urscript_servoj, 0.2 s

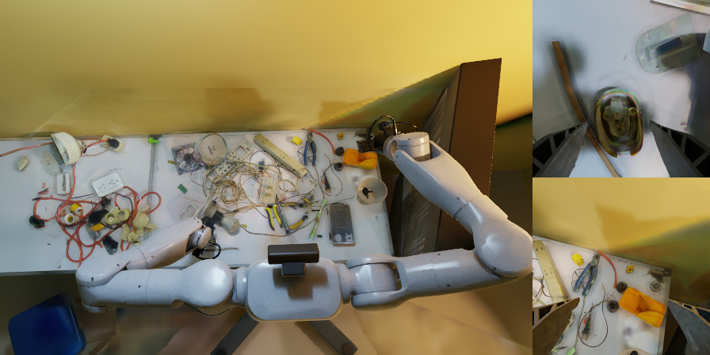R joints -102 30 92 -114 123 34 -9, 459 -300 325, 55 15 -82, 25 -97 -1, 82. L joints 17 -2 35 -127 -160 -21 47, 174 292 25, 0 0 -100, 91 -42 1, 59. Camera 7 51 1341, 31 0 -95, -3 -100 -2
servoj([-1.7757, 0.5307, 1.6033, -1.9846, 2.1438, 0.5902, -0.1583]) # right
rq_move(2) # right
servoj([0.2961, -0.0375, 0.6194, -2.2200, -2.7957, -0.3741, 0.8270]) # left
rq_move(74) # left

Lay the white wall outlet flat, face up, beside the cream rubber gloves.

servoj([0.2870, -0.0216, 0.6120, -2.2317, -2.7947, -0.3678, 0.8510]) # left
rq_move(71) # left
